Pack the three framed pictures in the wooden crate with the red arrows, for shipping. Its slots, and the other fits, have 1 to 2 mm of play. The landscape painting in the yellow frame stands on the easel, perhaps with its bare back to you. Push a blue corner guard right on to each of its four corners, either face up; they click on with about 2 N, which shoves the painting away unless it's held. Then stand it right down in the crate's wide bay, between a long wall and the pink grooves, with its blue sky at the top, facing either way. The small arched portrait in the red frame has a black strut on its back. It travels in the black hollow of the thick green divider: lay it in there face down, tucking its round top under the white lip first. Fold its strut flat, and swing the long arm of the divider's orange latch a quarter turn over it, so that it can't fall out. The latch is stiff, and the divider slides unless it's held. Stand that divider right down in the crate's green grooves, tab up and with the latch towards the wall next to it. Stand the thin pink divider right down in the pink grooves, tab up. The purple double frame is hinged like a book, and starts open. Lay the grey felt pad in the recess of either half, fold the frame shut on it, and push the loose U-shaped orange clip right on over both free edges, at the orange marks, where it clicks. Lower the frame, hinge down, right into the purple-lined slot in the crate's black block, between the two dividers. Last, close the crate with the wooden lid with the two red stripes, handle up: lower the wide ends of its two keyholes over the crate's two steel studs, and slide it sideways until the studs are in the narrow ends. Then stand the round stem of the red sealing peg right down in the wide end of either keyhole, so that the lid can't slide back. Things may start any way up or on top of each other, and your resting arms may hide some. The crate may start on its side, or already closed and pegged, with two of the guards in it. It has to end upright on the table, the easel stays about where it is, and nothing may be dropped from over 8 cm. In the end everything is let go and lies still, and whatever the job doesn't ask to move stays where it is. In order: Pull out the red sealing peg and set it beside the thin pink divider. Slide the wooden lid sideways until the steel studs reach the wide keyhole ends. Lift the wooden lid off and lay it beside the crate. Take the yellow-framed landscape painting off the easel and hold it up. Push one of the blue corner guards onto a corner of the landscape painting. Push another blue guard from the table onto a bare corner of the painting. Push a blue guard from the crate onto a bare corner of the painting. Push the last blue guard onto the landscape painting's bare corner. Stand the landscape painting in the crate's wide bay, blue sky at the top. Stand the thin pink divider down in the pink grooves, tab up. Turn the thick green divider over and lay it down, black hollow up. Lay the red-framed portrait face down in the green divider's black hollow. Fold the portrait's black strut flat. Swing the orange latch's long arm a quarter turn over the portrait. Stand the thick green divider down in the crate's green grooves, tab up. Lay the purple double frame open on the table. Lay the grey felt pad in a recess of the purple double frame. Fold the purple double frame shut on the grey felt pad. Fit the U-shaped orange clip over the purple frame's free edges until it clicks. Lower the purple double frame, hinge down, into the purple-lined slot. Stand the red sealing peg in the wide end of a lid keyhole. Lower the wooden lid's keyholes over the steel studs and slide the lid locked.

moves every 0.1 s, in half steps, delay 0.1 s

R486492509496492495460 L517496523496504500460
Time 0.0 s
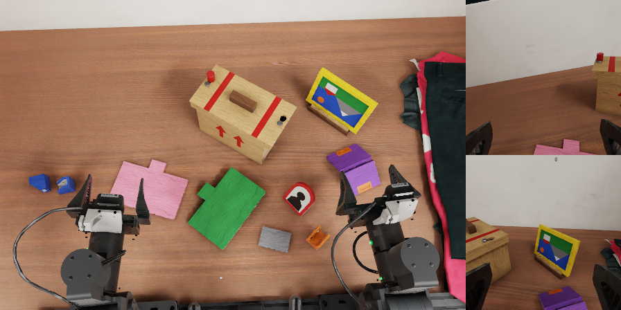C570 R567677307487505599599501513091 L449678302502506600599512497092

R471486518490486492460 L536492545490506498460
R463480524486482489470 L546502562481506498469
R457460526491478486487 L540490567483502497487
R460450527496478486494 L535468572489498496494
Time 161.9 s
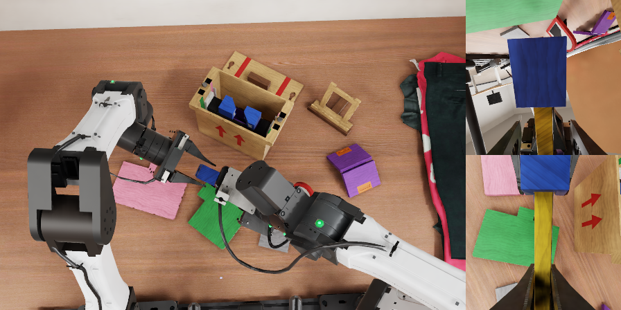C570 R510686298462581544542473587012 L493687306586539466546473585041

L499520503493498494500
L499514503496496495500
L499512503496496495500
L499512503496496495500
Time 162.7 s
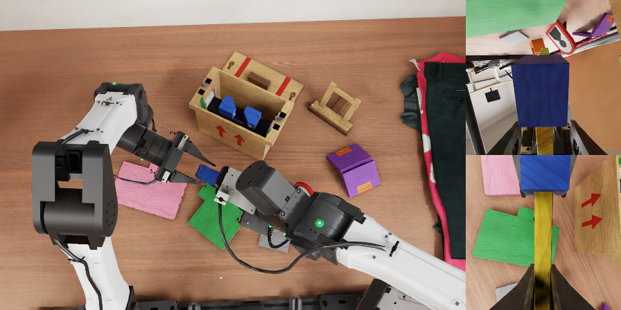C570 R510686298462581544542473587012 L493690306587536466544474586041

hold
hold
hold
hold
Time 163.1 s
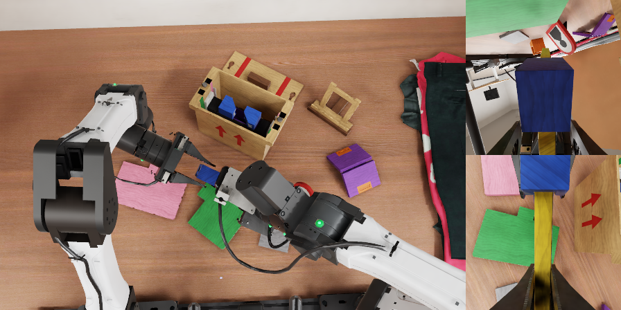C570 R510686298462581544542473587012 L493690306587535466544474586041

hold
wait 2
L500500500501500502460
L500500500501500502460
L500500500500500500485
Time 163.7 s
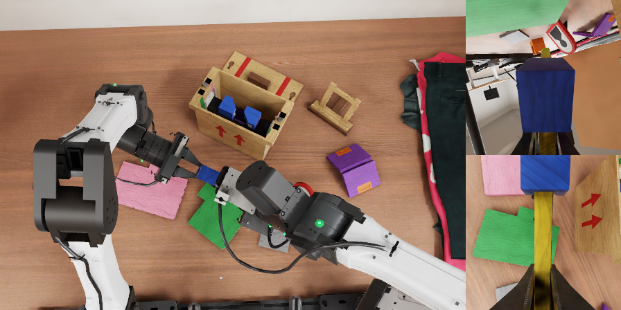C570 R510686298462581544542473587012 L493690306587535466544474586014

L500500500501500502490
L500500500501500502489
L500500500501500502489
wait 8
R498498501500500500526
R498498501500500500526
R498498501500500500518
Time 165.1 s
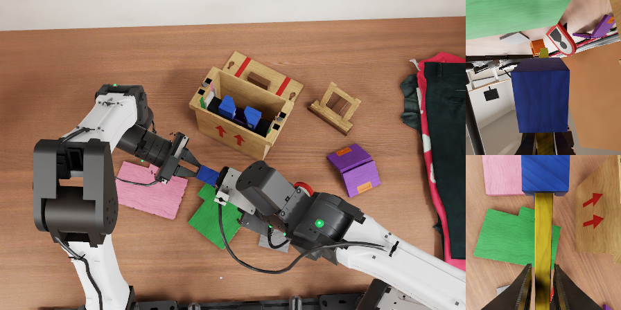C570 R510687298462582543542474587027 L493691306587536466544475586012

L502492499
L503492501504500494490
L503492501504500494490
R497488499502500504500 L503492501504500494490
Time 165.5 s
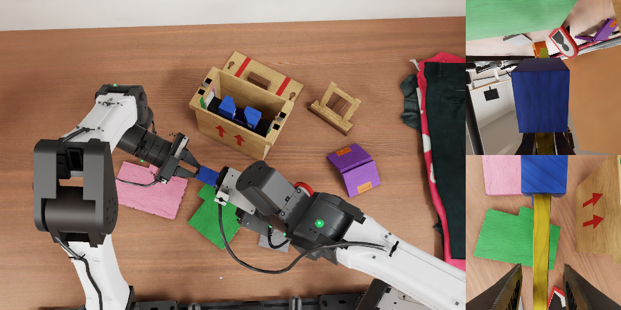C570 R510687298462582543542474587036 L493691306586537465545477587012

R499480498503500507500 L501494502
R505468491503500507500 L502494504
R511460486503498505500 L502496504
R519442489500502504500
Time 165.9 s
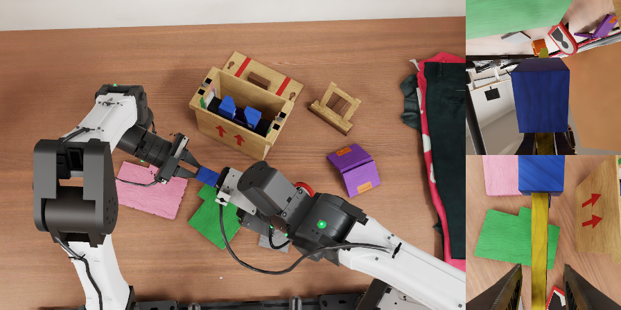C570 R511685297462582543542474587036 L493691306587535466544475586012

R521426497500504504500
R504414533489504501520
R494416564478504495520
R486444588474502497509
